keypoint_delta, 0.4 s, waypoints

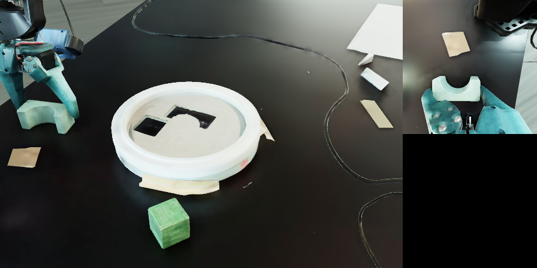R -218 292 437, -6 97 -24, -98 -1 20, 66. Camera 306, 0 60 80, 100 1 0

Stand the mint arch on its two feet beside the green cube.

R503487501453496495535496481
